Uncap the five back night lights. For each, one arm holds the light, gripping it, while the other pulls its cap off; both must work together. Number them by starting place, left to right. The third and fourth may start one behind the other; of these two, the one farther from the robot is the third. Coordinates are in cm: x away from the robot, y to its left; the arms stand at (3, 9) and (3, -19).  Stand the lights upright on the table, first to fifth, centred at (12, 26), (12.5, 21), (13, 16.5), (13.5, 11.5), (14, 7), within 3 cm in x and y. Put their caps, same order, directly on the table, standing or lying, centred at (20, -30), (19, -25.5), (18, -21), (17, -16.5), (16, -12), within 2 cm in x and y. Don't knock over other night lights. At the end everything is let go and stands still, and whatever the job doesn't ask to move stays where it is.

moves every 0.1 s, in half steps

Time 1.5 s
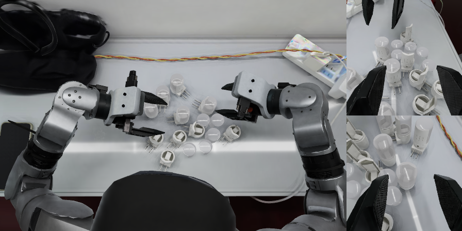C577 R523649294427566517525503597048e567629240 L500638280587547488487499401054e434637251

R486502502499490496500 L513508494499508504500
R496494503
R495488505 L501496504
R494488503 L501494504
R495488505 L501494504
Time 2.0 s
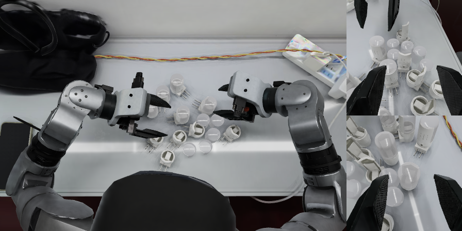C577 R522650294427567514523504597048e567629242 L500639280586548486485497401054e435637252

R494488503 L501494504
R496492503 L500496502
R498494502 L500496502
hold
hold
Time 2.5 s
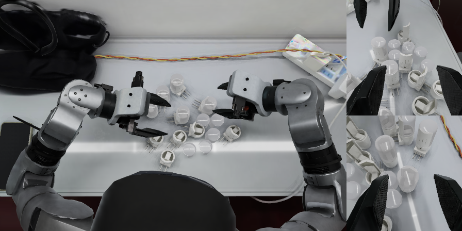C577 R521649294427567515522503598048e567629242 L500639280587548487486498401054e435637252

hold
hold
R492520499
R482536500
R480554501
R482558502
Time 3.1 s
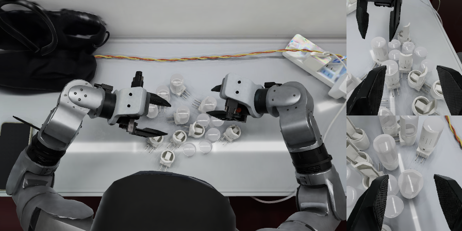C577 R518654294426566514522503598048e565631242 L500639280587548487486498401054e435637252

R488550502
R494538501
R498524498500500498469
R500514498500500498469
R499508496500500500483
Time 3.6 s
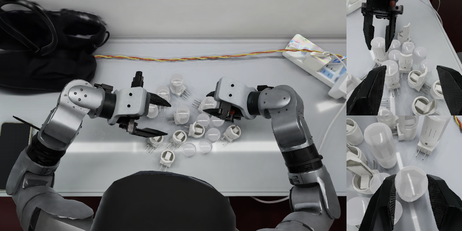C577 R517660295427566515522502598031e563633242 L500639280587548487486499401054e435637252

R499506496498500500487
R499506496498500500487
R499506496498500500487
R500488500
R500468502
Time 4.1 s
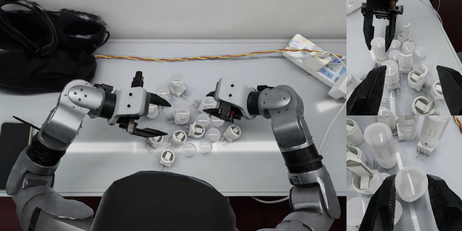C577 R517659295427567515522503597031e563632242 L500639280587548487486499401054e435637252

R501430506
R500396512
R497386508500496502490
R492390501498494502490
R474420473499480504490
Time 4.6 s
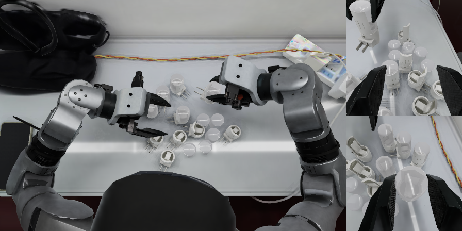C577 R516639296427567513519502598031e565625249 L500639280587548487486499401054e435637252

R459446447499468506490e512470511
R448476428501458508490e510486499
R441492421501454508490
R446500433503460508490
R459502447503468506490
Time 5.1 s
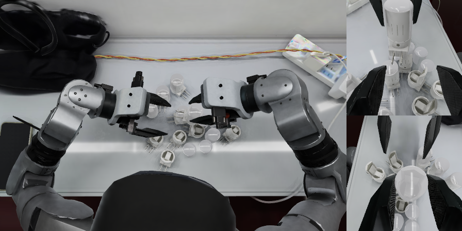C577 R506636282423563492492503600031e566623250 L500639280587548487486499401054e435637252

R478498471502482502490
R490498485500490502490e504492501
R497496494e506490501
R498496498
R498494502
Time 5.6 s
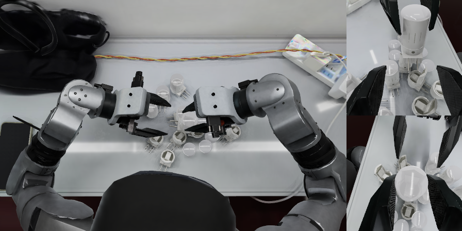C577 R504636279423563486485503599031e566623250 L500639280587548487486499401054e435637252

R501494504
R500496502
hold
hold
hold
L520506495
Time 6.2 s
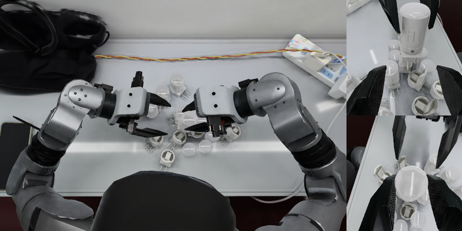C577 R504635279423562486485503599031e566623250 L501639280587548486485498401054e435637252

L539512491502500502500
L555522489
L555530489
L545528490
Re508486501 L533524493
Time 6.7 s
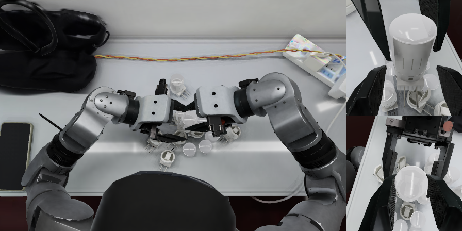C577 R504635279423562487485502599031e566623250 L511642278587548486485499401054e441640254

Re508486501 L516518498498500502462
L506510499498500502462
L502506500500500502476
L501504496500502500486
L501502496500502500486
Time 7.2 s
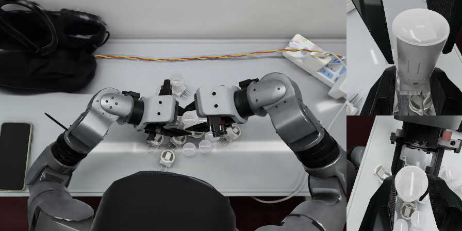C577 R504635279423562486485503599031e567621250 L512644278586549487486499401031e442640254

L501502496500502500486
R500488502 L501502496
R500476502
R500454502
R502436502 L500504498
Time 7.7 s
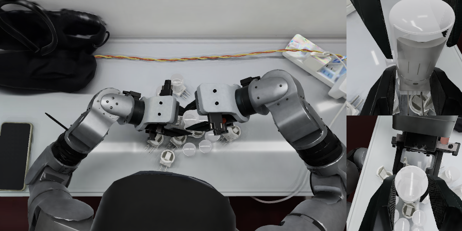C577 R504631279423562486485503599031e567619250 L513644278586549487485500401031e441640254

R504436497504502501490 L498504498
R513458488498508500490
R520500469498518502490 L479498491500492498490
R528536454499526504490e538524422 L457496480502486498490
R532568439499532504490e540538381 L424490462503476495490
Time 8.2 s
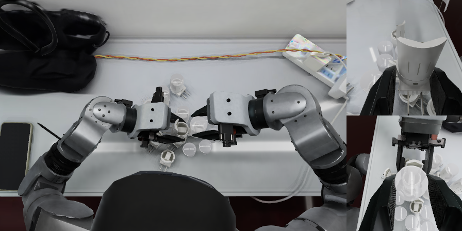C577 R508631274421561495498505600031e571619242 L507646274586550490490496401031e438640246

R532574437505534503490 L404482450507470491490
R530580437509536505490 L390486446511466490490
R533582443512536500490 L388490449515466490490
R530588456511530494490 L412528463515476494490
R525592464511522490490 L434564477516484496490
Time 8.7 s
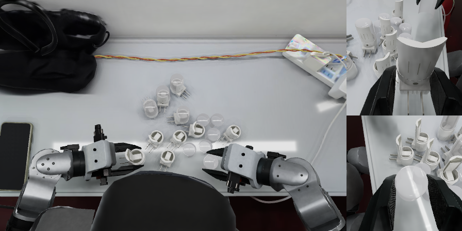C577 R515651261421559518526505596031e572624211 L485649263589544513516497401031e433633213

R515590478506512487490 L464592491512494500490
R507588481500504484490 L484600488
R500570486496498486490 L499582490
R498556484492498489490 L503564490
R496534486493498495490 L503534490
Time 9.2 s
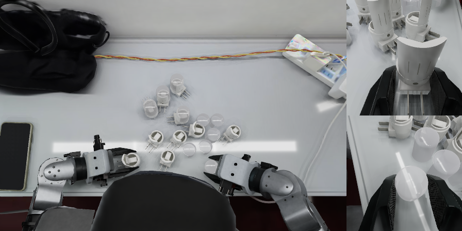C577 R517665260428565523531500595031e569627206 L482666263588544516517502402031e438637212

R496518484494498497490 L503516490
R496508486 L501504492
R496504486 L501500494
R494504487 L501500496
R494504487 L503500495
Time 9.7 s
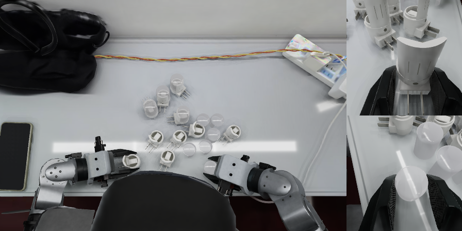C577 R517667259429566522531501595031e568627206 L482667262588545516517501401031e439638212

R496504488 L501500496
R499502492 L501500496
R499500496
hold
hold
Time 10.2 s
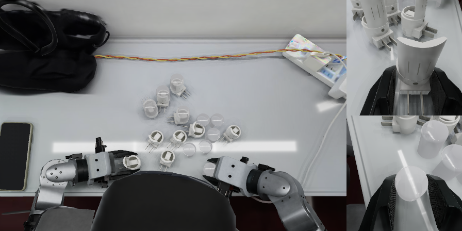C577 R517667258429567521531502595031e568627206 L482667261588544515516501401031e439638212

hold
R500500500500500500525 L500498500500498498514
R500500500500500500525 L500498500500500500512
R500500500500500500518 L500498500500500500508
hold
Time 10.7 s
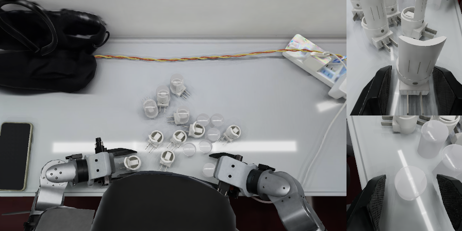C577 R517667258429567521531502595055e568627205 L482667261589544515517501401042e438637211

hold
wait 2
R500484500501500504500 L486482498
R502468500503500508500 L473462496
R502442500504500514500 L455430494500498500511
R501426504507500519500 L447408493502498498511
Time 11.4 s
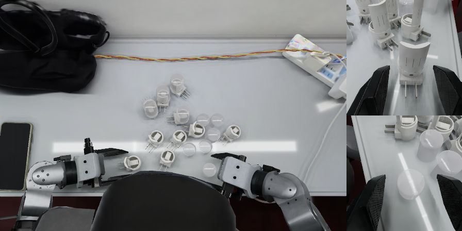C577 R517661258426563522531503595055e569625206 L477660260588545515517500401049e435633210

R491424525506498511492 L461406513504500501507
R486432544503496504492 L482412531505500503500e452454517
R476452564496494488500 L516428560505500509500e447470554
R471472571487496482500 L541440581506498513500
R468492573482498474500 L562454597506498517500
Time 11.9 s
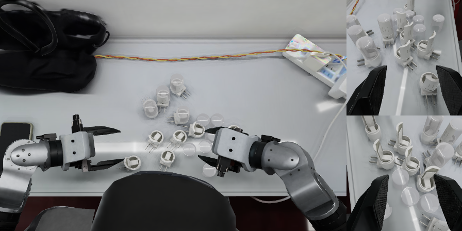C577 R512647271427565521524497597048e572626224 L478643271585550515514507401053e425625220

R471508571478500473500 L567468594501496520500
R477516570480500470500 L566478588499496520500
R483516567482500472500 L562484582496496519500
R487514554487502478500 L545496565494496517500
R494510547489502481500 L532504554492494515500
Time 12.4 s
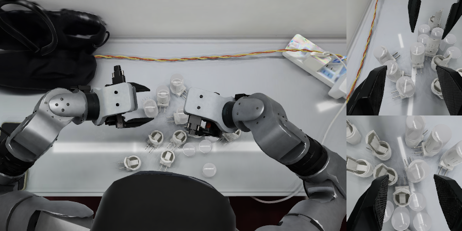C577 R506649285441580511521502598048e565622251 L494636288578560516511512401053e424625250

R498506529494502489500 L512508531493494509500
R501500520 L502504518497496505500
R501496510 L495500511
R500492512 L496494515
R500490512 L496490515
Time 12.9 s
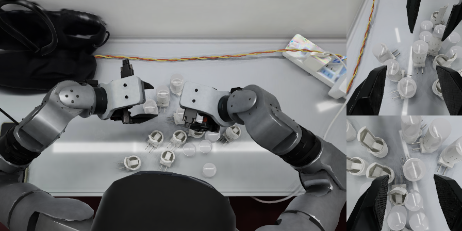C577 R506651287444582508522505598048e563621254 L495639290576564514511508401053e426624255

R500490512 L498490514506496499500
R499490510 L498492512506498499500
R499492508 L497494510
R499496504 L499496506
L499496504
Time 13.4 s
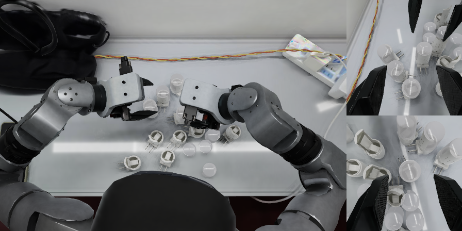C577 R506650288444582510522503597048e563621254 L495638291576563516513510401053e426624255

hold
hold
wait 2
R492520503
R486540504
R484556502
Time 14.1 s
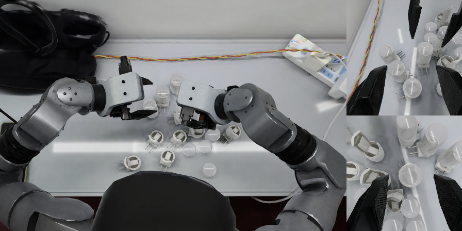C577 R504653288443582510522503598048e562623254 L495637292576563517513511401053e426624255

R486560504
R488550504
R490540501
R496522499500500500470
R500512498500500500470
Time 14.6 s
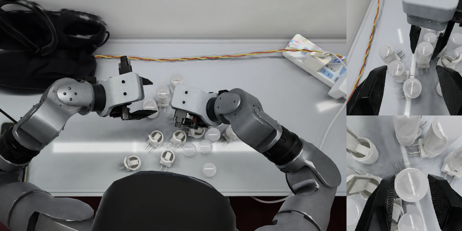C577 R501661289443582510522503597033e560627253 L495637292576563517513511401053e426624255

R501506496500500500483
R501506496498500500487
R501506496498500498487
R503506495498500498487
R503486495
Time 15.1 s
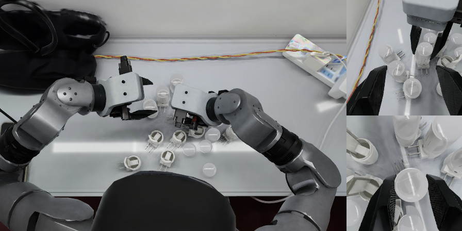C577 R501661290443582511522503598031e560626253 L495637292576563517513511401053e426624255

R501466496
R498428498501500504490
R492398503503500510490
R485390512505502522490
R478396519507504533490
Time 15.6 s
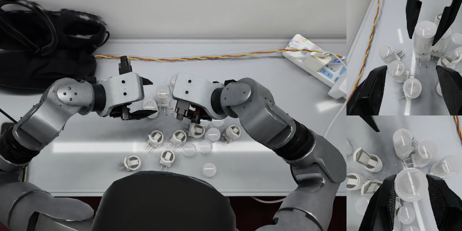C577 R501645291439578513524502597031e560622257 L495637292576563517513511401053e426624255

R479424521509504535490
R479446521509504533490
R488472514505502522490
R491484507504500512490
R496490503
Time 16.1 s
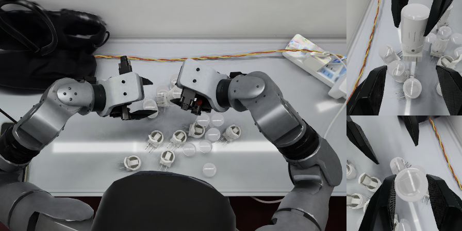C577 R498636294427566518526502597031e560623256 L495637292576563517513511401053e426624255

R496494501
R496496501
R498496500
R498496498
hold
hold
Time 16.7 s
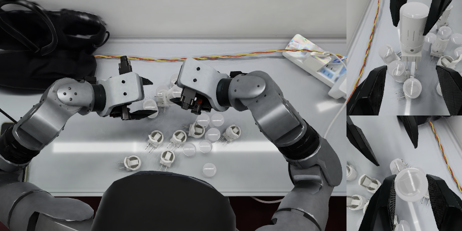C577 R498636294427565518526502597031e560623256 L495637292576563517513511401053e427624256

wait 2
L520510501
L539520505500502500500
L551536507
L549546507
L537542507
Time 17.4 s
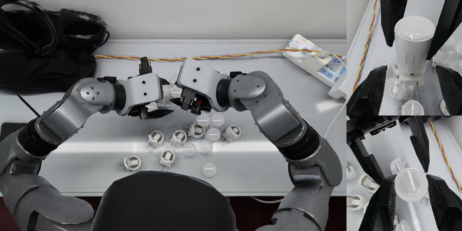C577 R498636294427565518526502597031e560623256 L503640292577561515511511401053e432627260

L529534504
L513522504499500504464
L506512501500500502464
L500506500500500502477
L502504498500500500486
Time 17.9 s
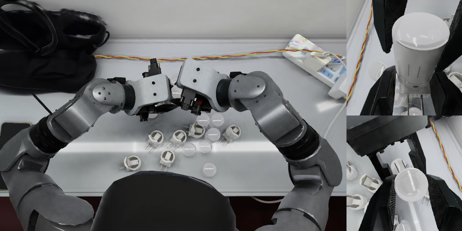C577 R498636294427566518525502597031e560623256 L506644293576563515511511401031e434629261

L502504498498500500486
L502504498498500500486
R502488500 L502504498
R504478499
R510456499
R512438498 L496504501
R517432492 L492510499
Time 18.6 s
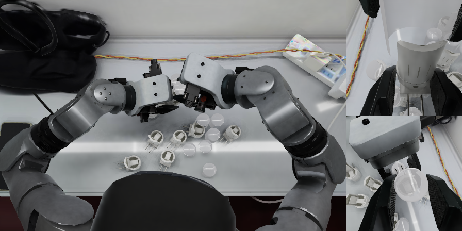C577 R500628294426565518525501597031e561620257 L506645293576564515511510401031e434630261

R526450480
R542482456498500502490 L486494488501498496490
R556506434501498506490 L472492473501492492490
R563526417501498506490e570522390 L447490449502486488490
R561524413507494507490e565514368 L433480434504482481490
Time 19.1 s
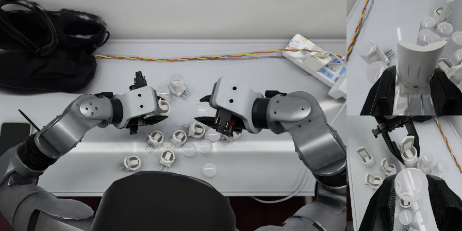C577 R512629281425564517526505596031e569621244 L498648286576563518519506402031e429630249

R559524411507492509490 L422472428507478479490
R557524414510492511490 L420466430509478479490
R561534425510494503490 L416464433513478478490
R561546431512494496490 L414468433515478480490
R550570451510494483490 L413490437516480484490
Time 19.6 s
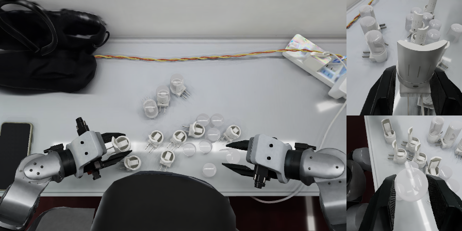C577 R523637263421559515523507597031e574623213 L480645271579551533539499408031e425622212

R540590466504496473490 L414516433513482488490
R522606483497496466490 L438556448507490491490
R510612486489498467490 L462586461503496495490
R503602492490500469490e504500516 L487596476
R503590490488500473490e504502518 L497594478
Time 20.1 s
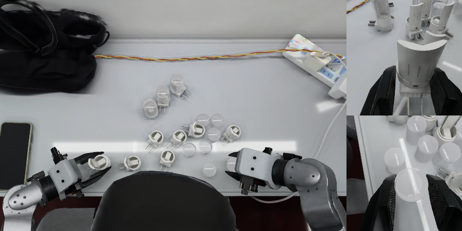C577 R527659260436576514522500598031e571624208 L466659263578544544548503412031e437626201

R502570488489500479490 L504574481
R502556488490500485490 L504556483
R502534486491500491490 L504530485
R502520488493500495490 L504514487
R501510490 L507504489
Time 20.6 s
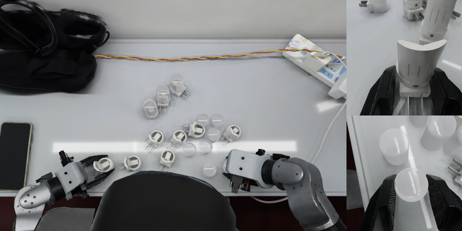C577 R527667259442581511522502598031e572625210 L466667262578544543547503412031e439631204

R501508492 L505502489
R501506492 L505502489
R501506492 L505502489
R501506492 L505502489
R501504494 L503502492
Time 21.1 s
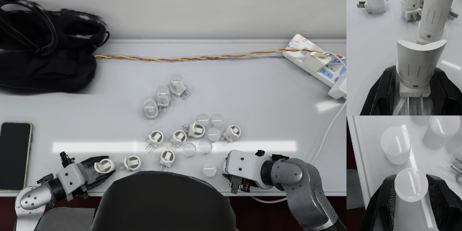C577 R527668259443581510522503598031e572625210 L467667261579544543547503412031e439631203

R501502496 L501502496
hold
hold
hold
hold
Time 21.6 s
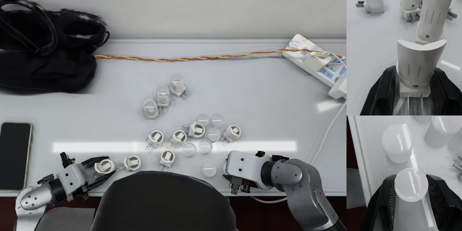C577 R528668258443582510522503598031e572625210 L467667261579544543547502412031e439631203

R500500500500500500525 L500502498498500498514
R500500500500500500525 L500502498498500500512
R500500500500500500517 L498498500502500500508
L499494506
L499494506
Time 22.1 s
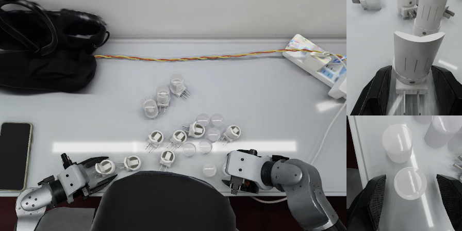C577 R528668258443582510522503598054e572624210 L467668260579544542546500411042e439631203

L499496506
L499496504
R500478500504500512500 L488478498
R500456500505500522500 L479460491
R501420504511500537500 L463432481
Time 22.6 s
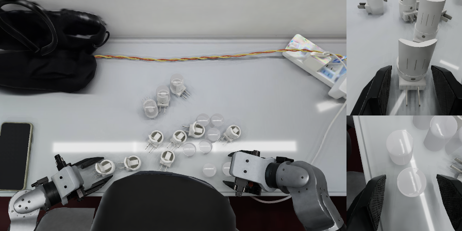C577 R528664258437577512522504597054e572624208 L464664259579544542547501412042e437627202

R503398506512500545500 L452414476
R491402525514500543488 L468412486502506498512
R480414547513502537488 L488418502502512498512
R462446578507502521493 L530434524502528498506
R450472594497502510500 L558446539500540500500
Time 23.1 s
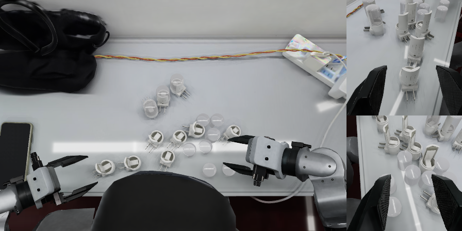C577 R524645268421559518521498598043e572624214 L462647258584544532535501406053e430617203

R439498603492502501500 L579462550500546500500
R439516601487502496500 L586472551498546500500
R441524601487504492500 L589482548496544499500
R445528604488504487500 L589486546492544499500
R449526604488504487500 L585490545490542501500
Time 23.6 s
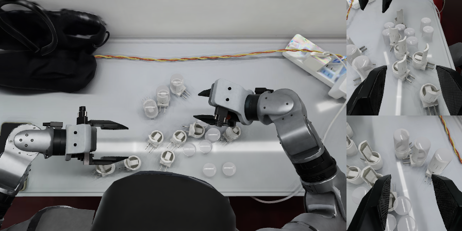C577 R511645290422561516520500598043e567628241 L480640269590544502500505400053e420621225

R454524605490504487500 L578496542488540502500
R463518588494504489500 L561502530488532504500
R473514568497504490500 L545508520488524504500
R487506538 L521510509491512505500
R494498519 L505508507497504505500
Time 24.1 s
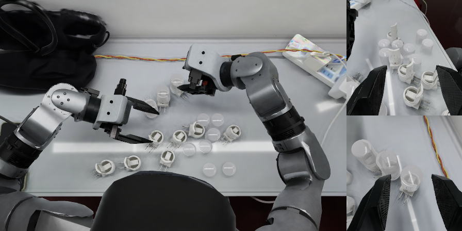C577 R502650307427567515523503597043e556625258 L493638276588543479477501403053e425626249

R497492508 L497506505
R495488507 L497500508
R495486507 L499498506
R495488505 L499498506
R496492503 L499498506
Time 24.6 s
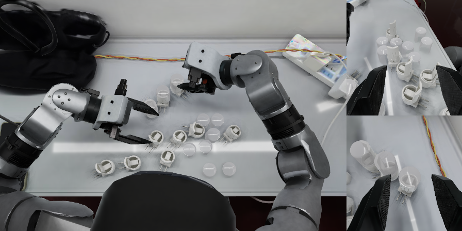C577 R502649307427567515523503597043e555625258 L493639276587543478476499403053e425626249

R498496502 L499498506
L499498504
hold
hold
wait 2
R494520501
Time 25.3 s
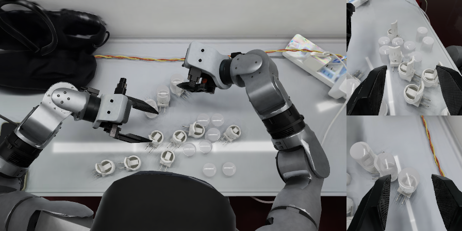C577 R502649308427567515522502597043e555625258 L493639276587544479477501403053e425626249

R486540502
R484556502
R484562502
R490552501
R494542501
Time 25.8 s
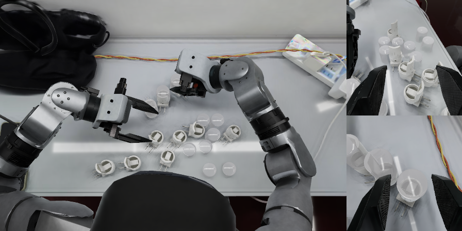C577 R498658308427566515522502598043e551629258 L493639276587544479477501403053e425626249

R498526500500500498475
R500516498498500500475
R501510496498500500486
R501510496498500498488
R501510496498500498488
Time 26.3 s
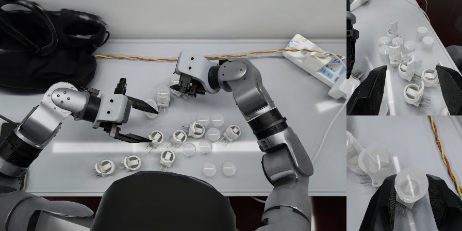C577 R498660309426566515522502598030e551629258 L493639276587544479477501403053e425626249

R501510496498500498488
R501488494
R501466494
R501424496
R496386501
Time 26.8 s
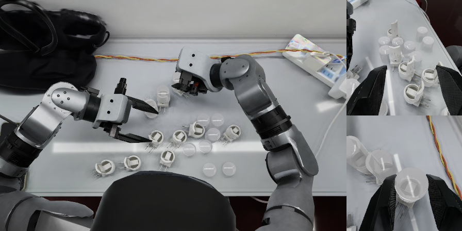C577 R499653308428568515523502597030e552626259 L493639276587544479477501403053e425626249

R494376499
R493382495
R495416464498484502490
R495444434498472502490
R491476404501458504490
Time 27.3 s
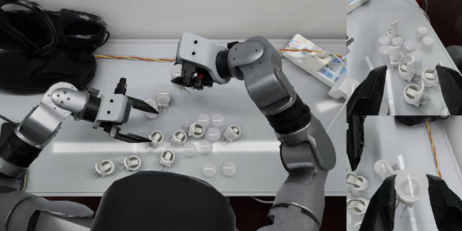C577 R498635302427568507513503599030e556619262 L493639276587544479477501403053e425626249

R489490386503450504490
R488498383503446504490
R488500385505446503490
R489502407502456502490
R492500426502466502490
